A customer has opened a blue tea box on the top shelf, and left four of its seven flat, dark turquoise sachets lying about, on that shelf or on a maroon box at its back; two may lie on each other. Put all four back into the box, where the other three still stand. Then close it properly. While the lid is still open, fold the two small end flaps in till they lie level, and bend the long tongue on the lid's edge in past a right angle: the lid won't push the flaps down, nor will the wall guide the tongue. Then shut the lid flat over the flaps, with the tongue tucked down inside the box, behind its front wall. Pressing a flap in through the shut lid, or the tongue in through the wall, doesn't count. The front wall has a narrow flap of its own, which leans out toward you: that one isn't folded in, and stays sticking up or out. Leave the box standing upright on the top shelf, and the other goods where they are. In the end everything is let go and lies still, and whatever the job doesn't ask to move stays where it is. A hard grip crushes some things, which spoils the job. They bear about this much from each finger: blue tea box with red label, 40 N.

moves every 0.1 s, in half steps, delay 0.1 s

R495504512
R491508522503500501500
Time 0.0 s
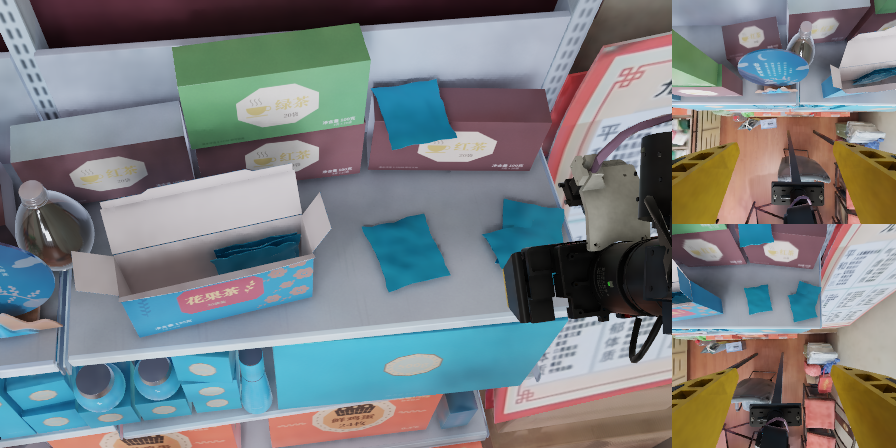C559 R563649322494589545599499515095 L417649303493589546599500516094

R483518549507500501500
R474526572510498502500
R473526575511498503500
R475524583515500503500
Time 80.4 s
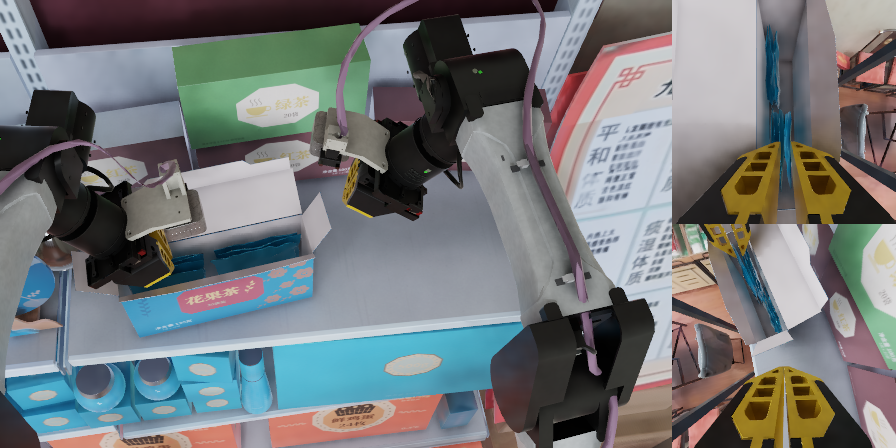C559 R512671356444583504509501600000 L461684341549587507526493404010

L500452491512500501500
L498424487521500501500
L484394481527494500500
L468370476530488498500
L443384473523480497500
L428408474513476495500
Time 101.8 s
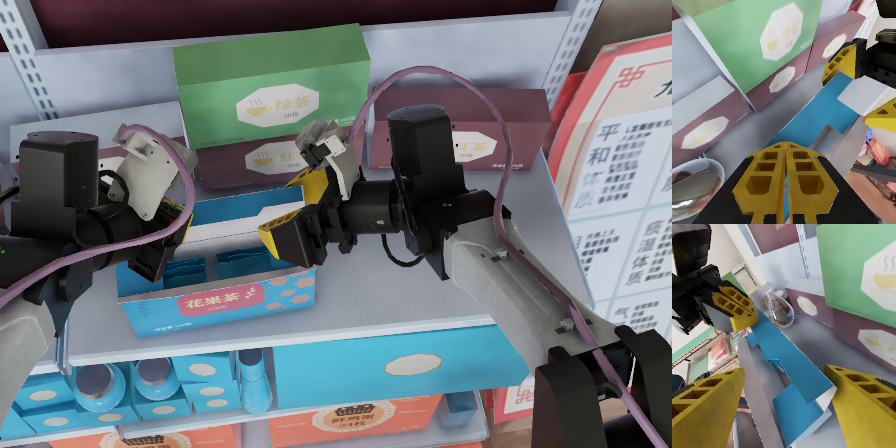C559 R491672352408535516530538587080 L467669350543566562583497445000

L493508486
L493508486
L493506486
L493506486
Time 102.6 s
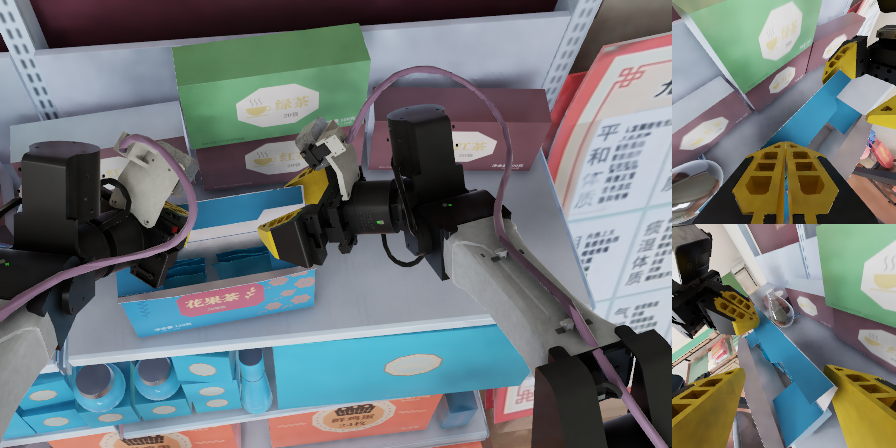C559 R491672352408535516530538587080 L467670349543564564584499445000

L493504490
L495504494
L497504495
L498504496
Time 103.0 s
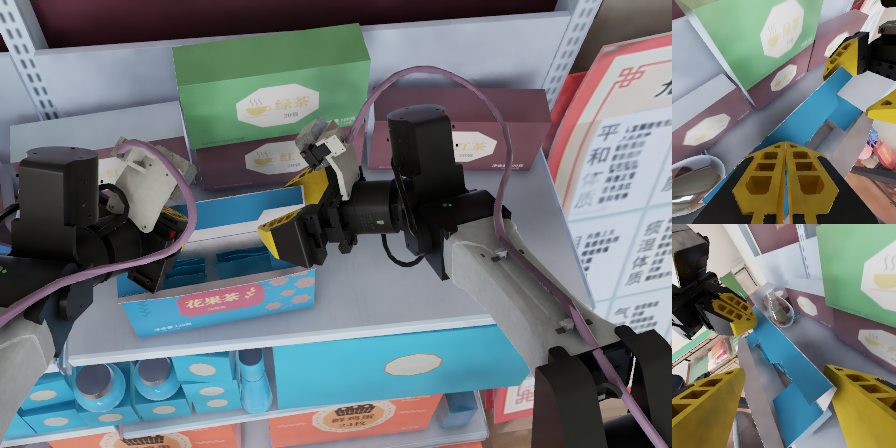C559 R491672352408535516530538587080 L466670348542564564584500446000

L498504496
L498504496
L501504497
hold
hold
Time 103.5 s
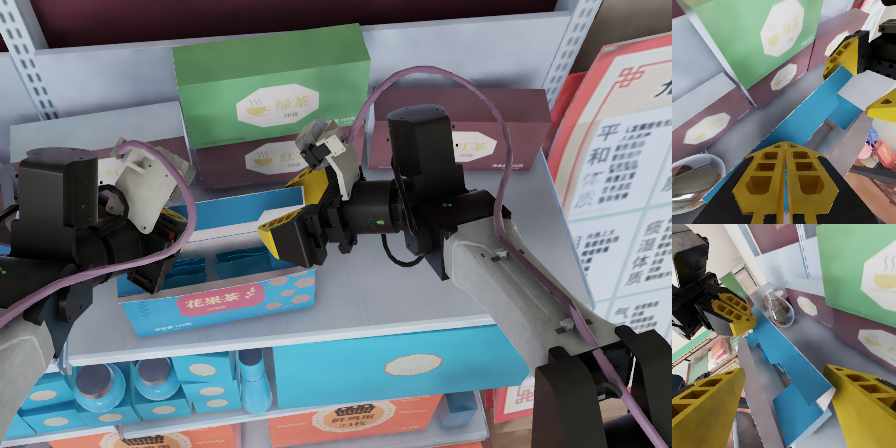C559 R491672352408535516530538587080 L466670348541565564584500446000

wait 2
L501494497
L500486496
L496464488496500502507
L493444481496500502507
R501500497 L476432467496500505534
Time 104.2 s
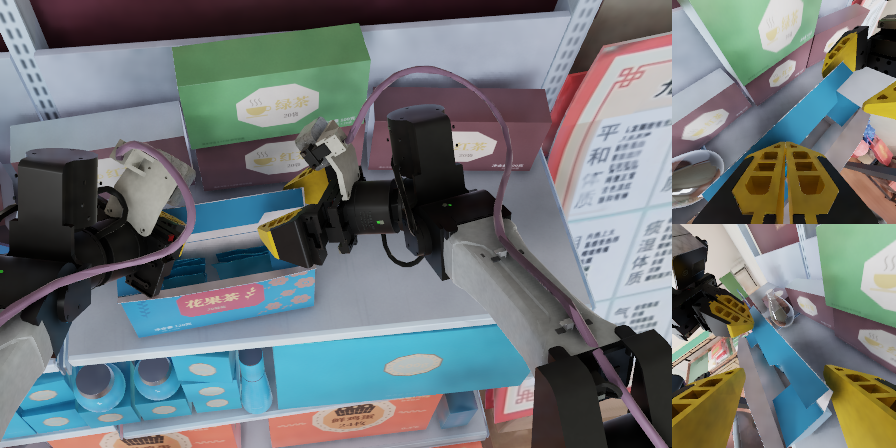C559 R491672352408535516530538587080 L466670346541567562584498447002

R502500495504500498500 L462430452496502506531
R501500493505498497500 L458440449496502506515
R500498487512496494500 L449446445496502509530
R498500483520494490500 L452452441491504509530
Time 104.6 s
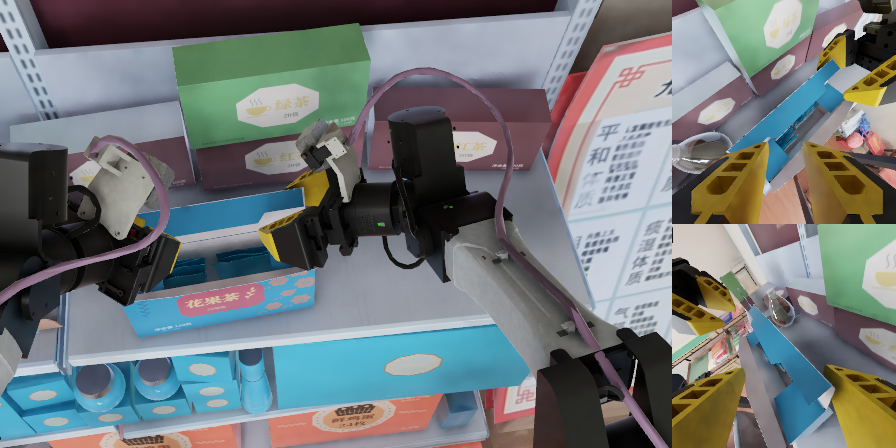C559 R491672351408536515529538588080 L461663339538572559585497448041

R499502480521492489500 L456458446493506508516
R498506479522492486500 L458456445493508508531
R499510480523492484500 L464460447495508507530
R500514482521494485500 L469460453496508505515
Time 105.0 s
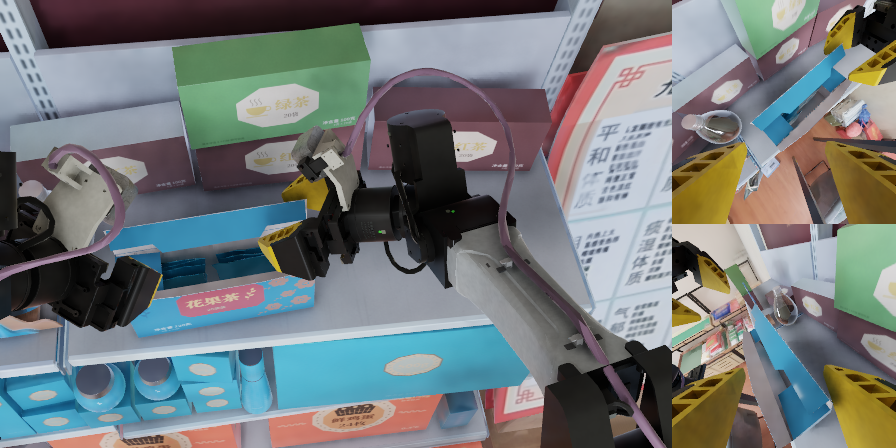C559 R491670348408537514526529592080 L453659330533578553586498449086

R501514484520494485500 L477462460497508504500
R502514490514496488500 L486468473501508502500
R503516487517496485500 L497474486504508500500
R503518485519494484500 L501478497505508497500
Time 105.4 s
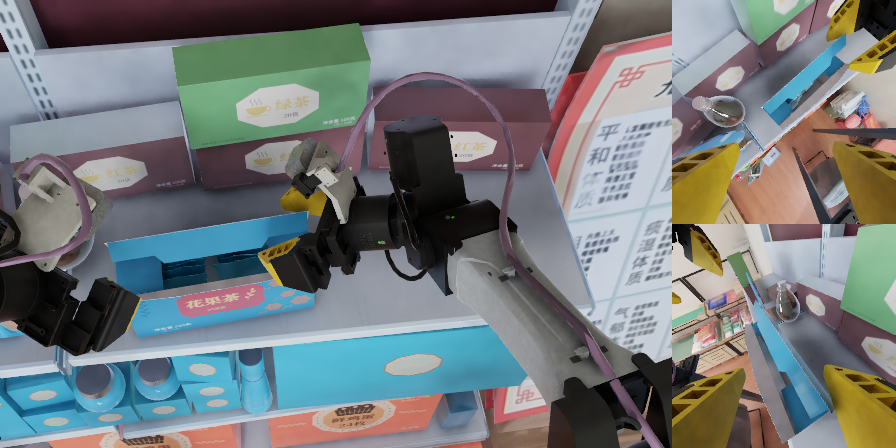C559 R491671345409540514524521595080 L448656324531581549586498448094

R504520482519494481500 L502476504507506496500
R505516488515496486500 L502474508510506497500
R506520490512496485500 L504474512510506497500
R506522490512496485500 L504476512510504497500
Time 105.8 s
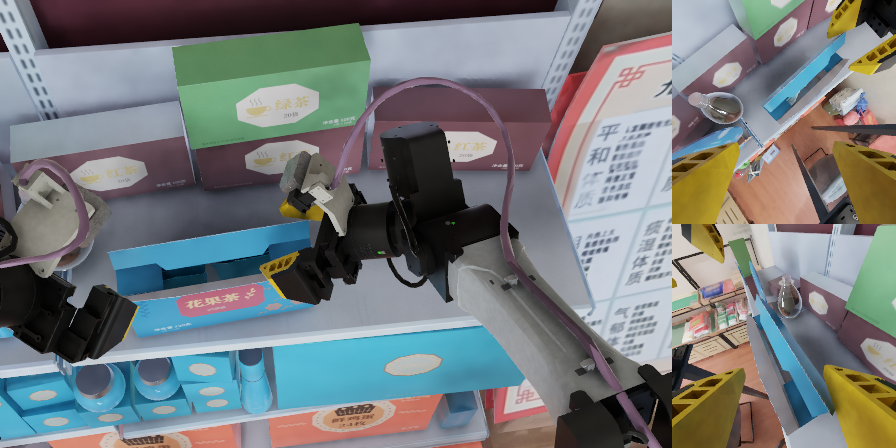C559 R491671343411543514522513597080 L448656322531582547585498448094

R507524487513496482500 L504480512510504497500
R506524486513494482500 L502490508505502497500
R505520488511496486500 L501494506
R504516495508498489500 L499496507
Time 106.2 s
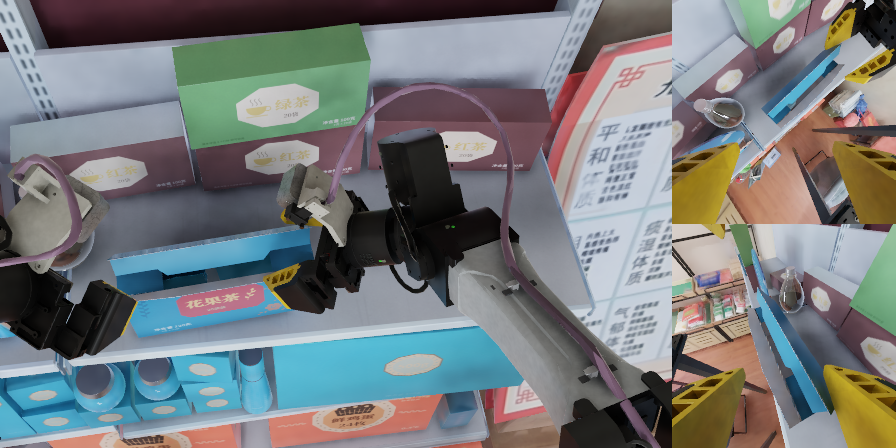C559 R492673341413548514519506598080 L449654323533580549584498446094

R504514498504500491500 L499496507
R503512501503500492500 L498498505
R501510502504500494500 L500498504
R501510502502500495500
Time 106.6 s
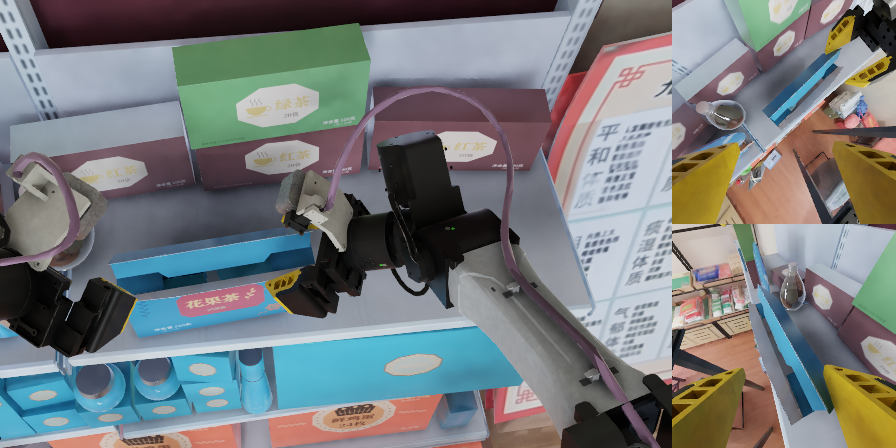C559 R493674340414549514518504598080 L449653323534579550584499446094

R499506503
R501506502
R499504503
hold
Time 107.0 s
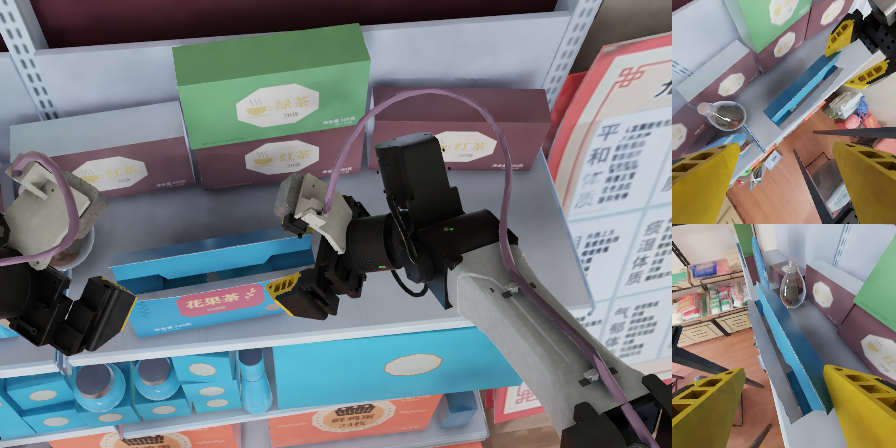C559 R493675340415551514518503598080 L449653324534579551584499446094

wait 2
R500504500503500496500
R500508496504498495500
R503518489508494489500
R507528483511492483500
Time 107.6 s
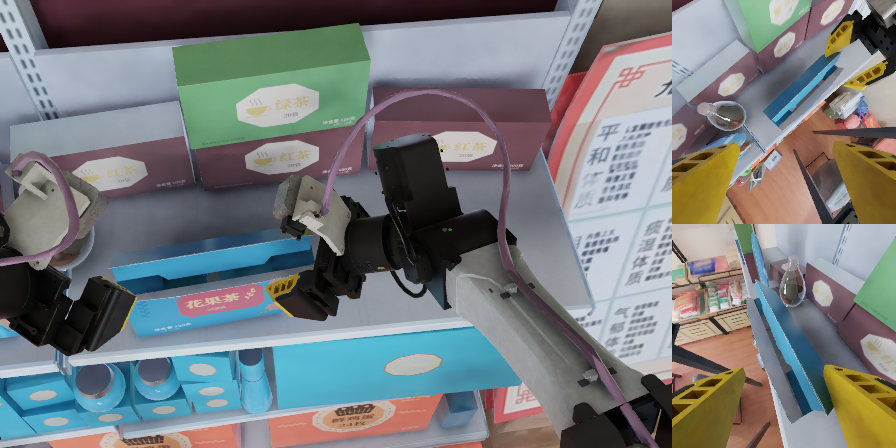C559 R493675340416552515518502598080 L449653324534579551584499446094

R509536482509492482500
R509542482508494485500
R510546484503496489500
R507546487503498492500
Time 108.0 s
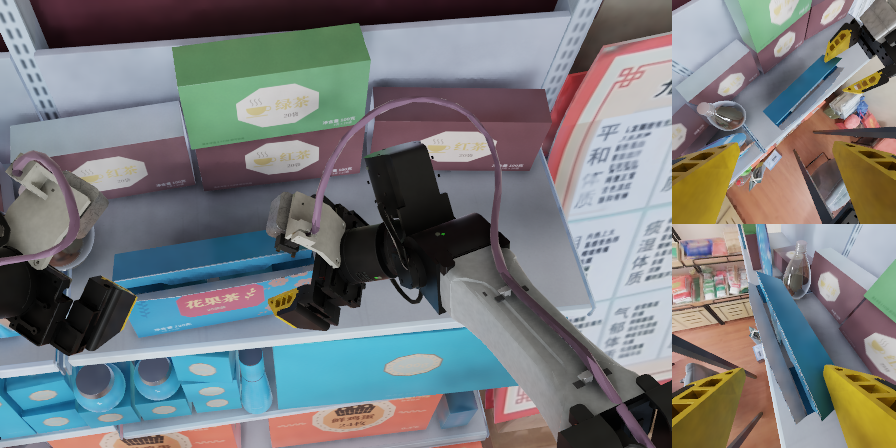C559 R493680338420558514513496599080 L449653324534579551584499446094

R504526495
R504518498
R505516497
R504516495
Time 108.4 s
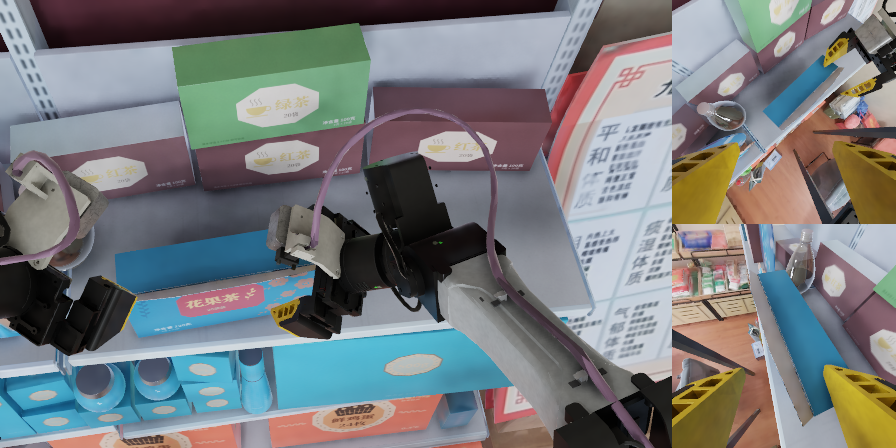C559 R493683337420559514512493599080 L449653324534579551584499446094

R504508495
R504502495
R504482495
R506460495
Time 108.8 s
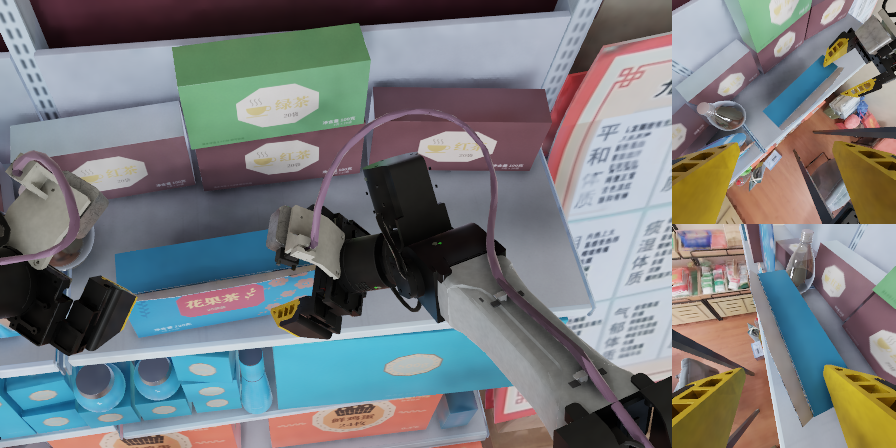C559 R493683337420559514512493599080 L449653324534579551584499446094

R522444491
R535428489
R558434482501500502509
R572446479501500502509
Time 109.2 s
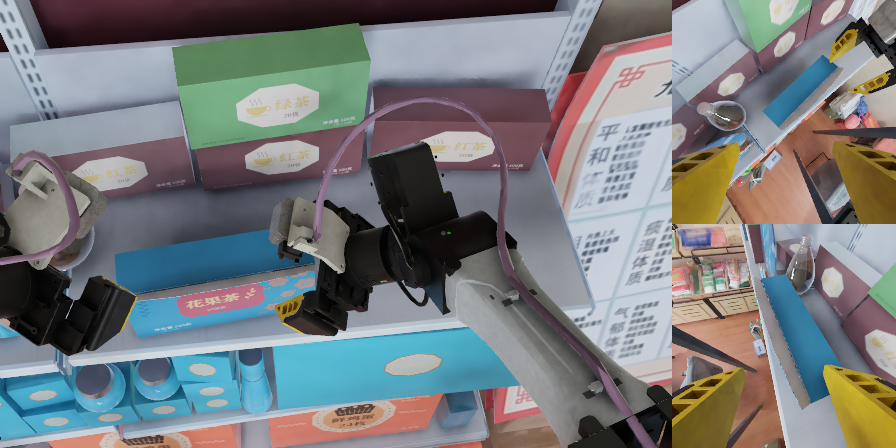C559 R496677336422561514512494599082 L449653324534579551584499446094

R570460475499498503505
R555468472497494504506
R540472473496492506506
R531474477497492508500
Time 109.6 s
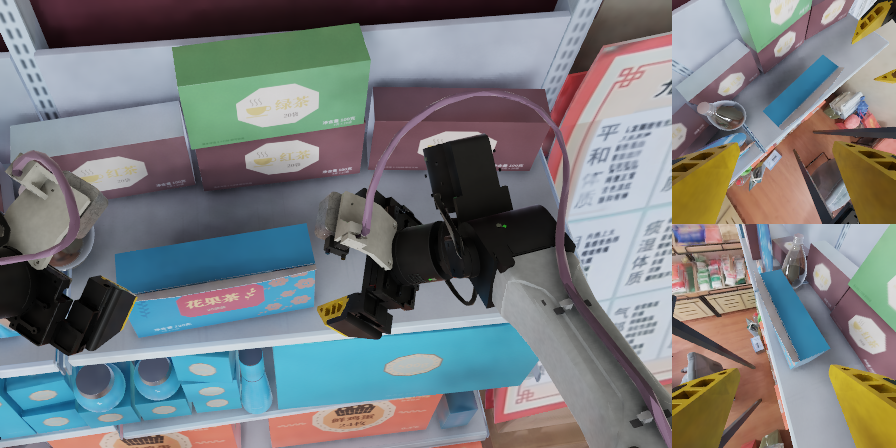C559 R507673335424562516515493599093 L449653324534579551584499446094

R526470480499494507500
R520468483502494508500
R517466485502494508500
R513466486503494510500
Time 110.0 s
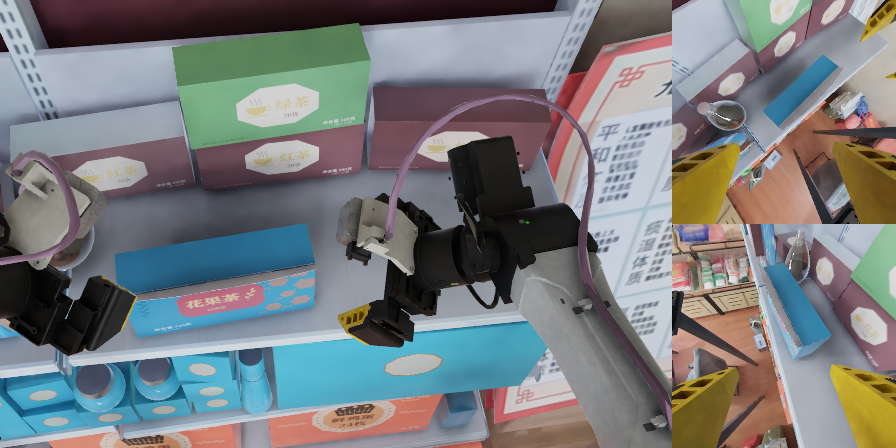C559 R512673333424563514514495599094 L449653324534579551584499446094

R514468488503496510500
R514470488503496510500
R510470488502496508500
R503474489500496509500
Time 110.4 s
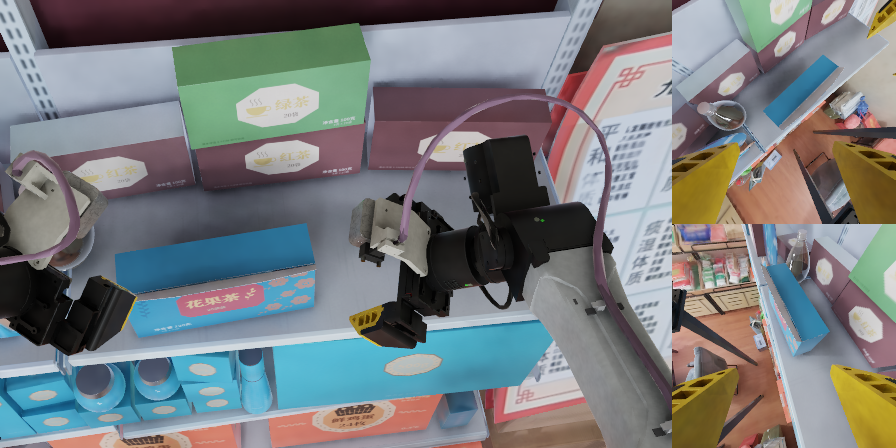C559 R515672332424563514513494599094 L449653324534579551584499446094

R500474491500496509500
R499474494500498509500
R498474496502498508500
R498474496503498510500
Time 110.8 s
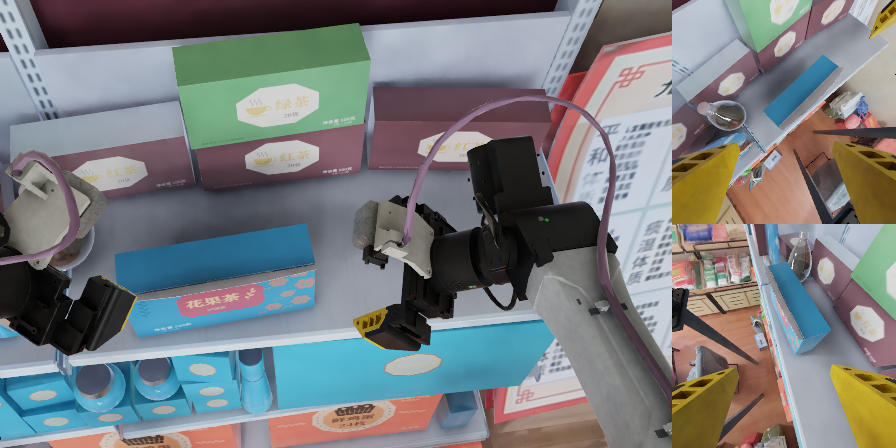C559 R515672331424563513512495599094 L449653324534579551584499446094

R498478496502498508500
R498484496501498506500
R499492498
hold
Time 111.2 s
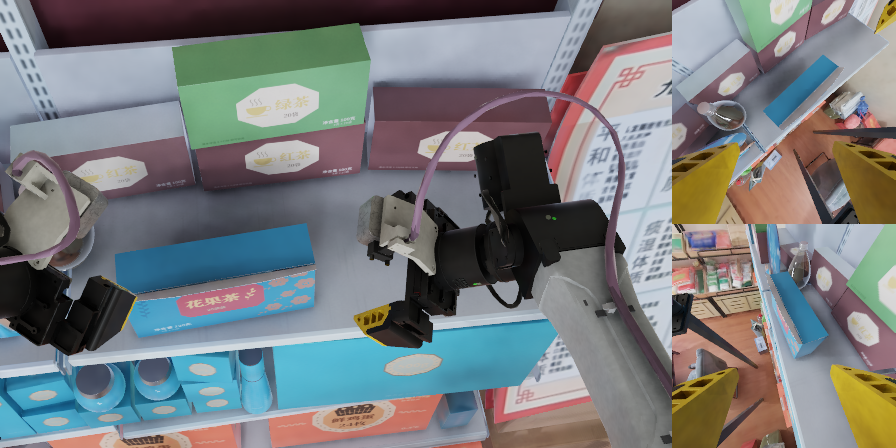C559 R515668331421560513512494599094 L449653324534579551584499446094

hold
hold
hold
hold
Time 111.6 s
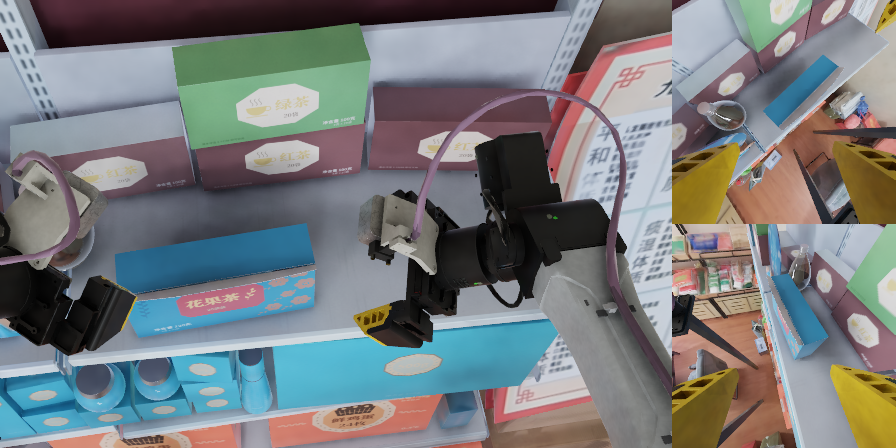C559 R515668331421559513511494599094 L449653324534579551584499446094

hold
hold
hold
hold
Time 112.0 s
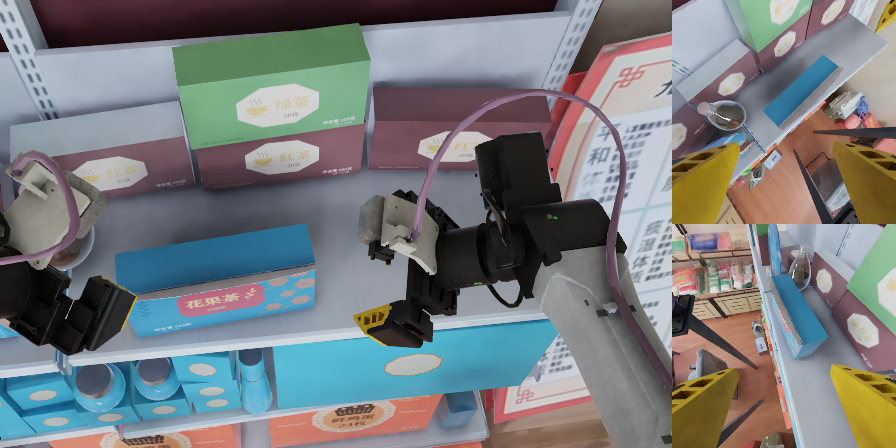C559 R515668331421559513511494599094 L449653324534579551584499446094

hold
hold
hold
hold
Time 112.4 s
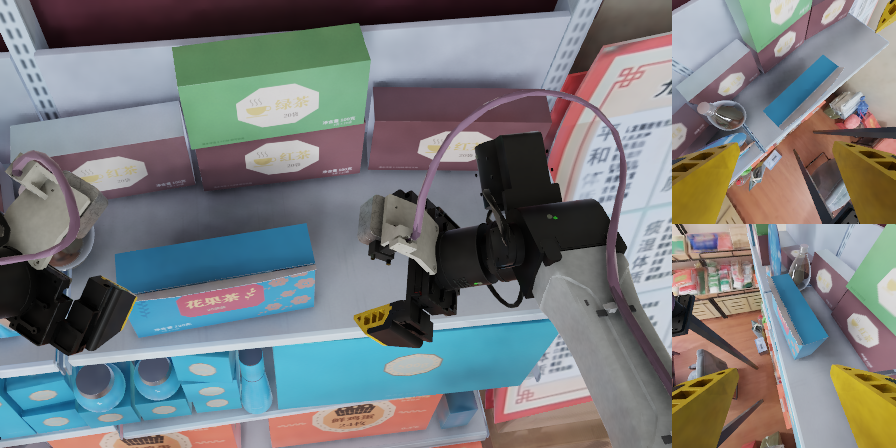C559 R515668331421559513511494599094 L449653324534579551584499446094

hold
hold
hold
hold
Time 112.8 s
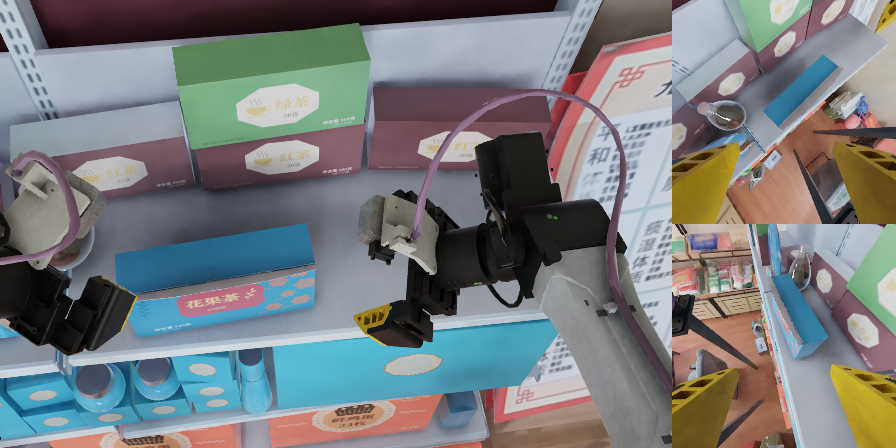C559 R515668331421559513511494599094 L449653324534579551584499446094

done
